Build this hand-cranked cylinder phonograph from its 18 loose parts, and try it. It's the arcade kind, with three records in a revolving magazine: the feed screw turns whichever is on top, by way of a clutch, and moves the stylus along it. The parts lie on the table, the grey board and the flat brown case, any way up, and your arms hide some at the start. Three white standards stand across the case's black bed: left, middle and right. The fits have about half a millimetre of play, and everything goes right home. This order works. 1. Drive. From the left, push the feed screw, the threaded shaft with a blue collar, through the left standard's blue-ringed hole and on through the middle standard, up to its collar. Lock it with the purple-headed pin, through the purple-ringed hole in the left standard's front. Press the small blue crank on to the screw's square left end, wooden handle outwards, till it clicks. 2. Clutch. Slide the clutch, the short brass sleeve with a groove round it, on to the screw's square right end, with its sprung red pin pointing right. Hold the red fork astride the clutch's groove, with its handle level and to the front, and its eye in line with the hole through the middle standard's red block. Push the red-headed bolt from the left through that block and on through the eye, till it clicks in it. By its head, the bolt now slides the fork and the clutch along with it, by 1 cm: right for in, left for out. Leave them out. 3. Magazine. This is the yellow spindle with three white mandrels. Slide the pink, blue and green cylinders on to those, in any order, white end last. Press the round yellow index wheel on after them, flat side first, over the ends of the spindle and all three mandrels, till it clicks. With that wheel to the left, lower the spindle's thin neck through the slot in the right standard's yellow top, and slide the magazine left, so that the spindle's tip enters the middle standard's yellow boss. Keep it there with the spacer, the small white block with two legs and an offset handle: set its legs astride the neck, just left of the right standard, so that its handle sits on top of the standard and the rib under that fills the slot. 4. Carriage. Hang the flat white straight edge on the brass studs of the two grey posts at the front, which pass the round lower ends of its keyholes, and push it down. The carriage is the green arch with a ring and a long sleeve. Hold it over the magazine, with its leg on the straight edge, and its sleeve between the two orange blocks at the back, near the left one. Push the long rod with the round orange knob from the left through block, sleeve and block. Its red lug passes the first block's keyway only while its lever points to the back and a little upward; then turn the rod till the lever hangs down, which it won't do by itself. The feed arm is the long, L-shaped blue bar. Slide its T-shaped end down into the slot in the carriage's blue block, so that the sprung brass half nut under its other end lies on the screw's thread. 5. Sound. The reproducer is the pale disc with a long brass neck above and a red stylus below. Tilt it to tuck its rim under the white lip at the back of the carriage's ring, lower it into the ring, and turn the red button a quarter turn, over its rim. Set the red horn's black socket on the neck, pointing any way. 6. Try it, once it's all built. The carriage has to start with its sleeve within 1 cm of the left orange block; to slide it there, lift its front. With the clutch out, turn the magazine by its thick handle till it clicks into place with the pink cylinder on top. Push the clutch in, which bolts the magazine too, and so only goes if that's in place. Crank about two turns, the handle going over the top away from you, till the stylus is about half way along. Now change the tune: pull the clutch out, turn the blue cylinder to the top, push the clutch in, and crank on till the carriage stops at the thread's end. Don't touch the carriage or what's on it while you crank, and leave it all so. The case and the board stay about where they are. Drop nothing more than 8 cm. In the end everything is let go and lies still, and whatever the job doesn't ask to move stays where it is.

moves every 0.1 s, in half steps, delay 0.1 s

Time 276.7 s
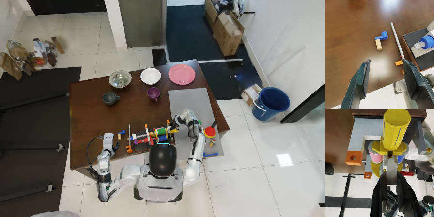C559 R514777377444582487523500403014e547726340 L432771353511561579599500487050e434755280

R500518498498498498490
R500520498
R500520498500498500490
R498518500
R498518500
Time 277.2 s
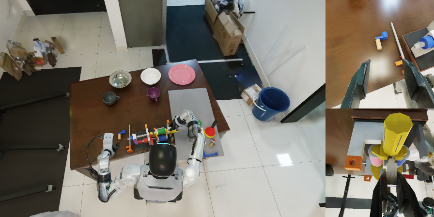C559 R514779377445582487523500403014e547728340 L432771353511561579599500487050e434755280

R498518500500498502490
R500518496500498500490
R502520494498500498490
R502520494
R502520494
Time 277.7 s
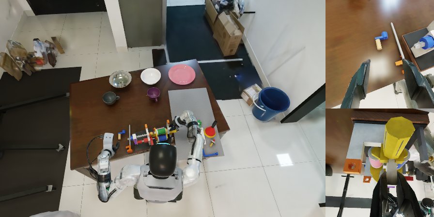C559 R514781377444582486525501403014e546730340 L432771353511561579599500487050e434755280

R502518494
R502518494
R502518494
R502516494
R502516494
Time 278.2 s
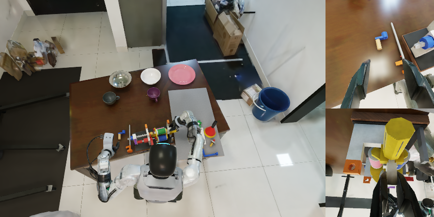C559 R514781377444582486524501403013e546731340 L432771353511561579599500487050e434755280

R502514494
R502512494
R502512494
R502510494
R502508494
R502508494498498498517
R502508494498498498517
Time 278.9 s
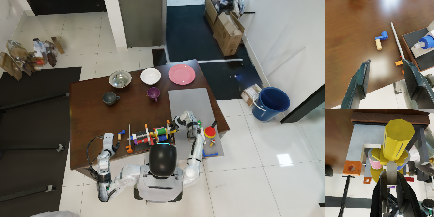C559 R514782377444582487524501403015e546731340 L432771353511561579599500487050e434755280

R504508494498498498513
R506506496
R504506496
R506504498
R504502498
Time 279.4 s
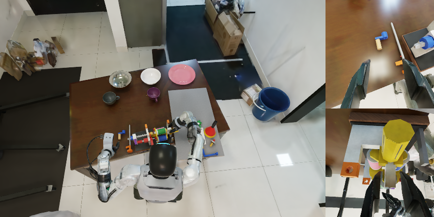C559 R514782376444582486525500403029e546731340 L432771353511561579599500487050e434755280

hold
hold
hold
hold
R502480502
R504460502
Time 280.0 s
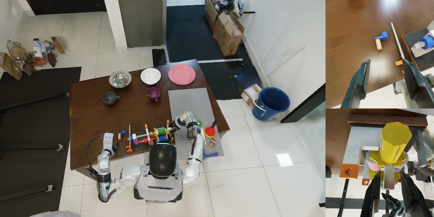C559 R514783376444582486525500403029e547730340 L432771353511561579599500487050e434755280

R508436502503502514522
R510424498503502528522
R510426496506506550511
R506432494511506564500
R508440496511512572500
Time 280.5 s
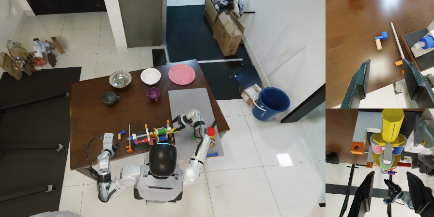C559 R519770377431572491520506402050e554726337 L432771353511561579599500487050e434755280

R508446496511514574500
R508448498511518574500
R512448499509522574500
R516448501507528574500
R518450503505530572500
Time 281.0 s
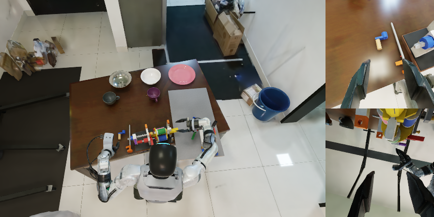C559 R524763375405530506499515401050e565734331 L432771353511561579599500487050e434755280

R520452505503534570500
R522456507501536570500
R526460505497538568500
R528462505495540568500
R530466505491542566500
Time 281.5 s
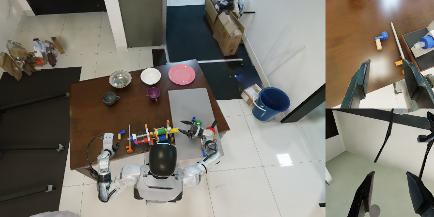C559 R529758374406484531468504405050e570743323 L432771353511561579599500487050e434755280

R530468505489542565500
R532472503487542563500
R534478500485542563500
R536482500481542563500
R536484500481540561500
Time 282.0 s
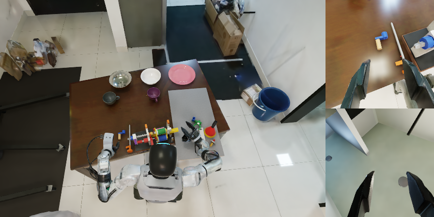C559 R536755374436453561444473421050e572749316 L432771353511561579599500487050e434755280

R534488498479538561500
R534492498477540561500
R534496496475538561500
R534500494473538559500
R536504494471536559500
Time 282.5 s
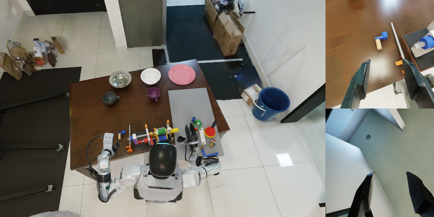C559 R543754375480449584444436447050e571754313 L432771353511561579599500487050e434755280

R534506492471536559500
R536512490469534559500
R532506489473532559500
R530498489479530559500
R530494489481530559500
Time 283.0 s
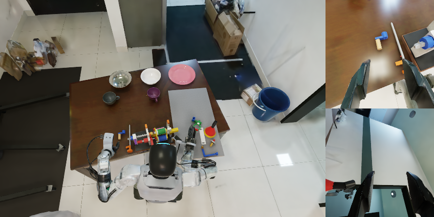C559 R551760374523476594469406483050e567761309 L432771353511561579599500487050e434755280

R531500487479528559500
R533504486479528559500
R531512487477526559500
R531516487477526559500e451538476
R533520484477526561500e437544471
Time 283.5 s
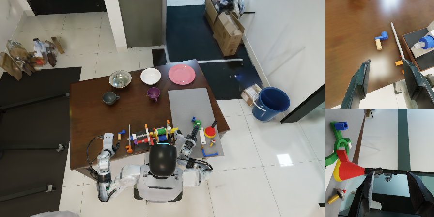C559 R556765372547512588512401507050e560767308 L432771353511561579599500487050e434755280

R537518486479526561500
R543516486481526559500
R541524486479524559500
R537532484481522561500
R535538484483522563500e475498521
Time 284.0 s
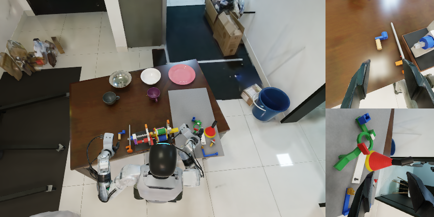C559 R563772370546551573559421518050e547773308 L432771353511561579599500487050e434755280

R529550485483520569500e445504519
R527552487485518571500
R535556484489516567500
R541562480491516562500
R541566478492514554500
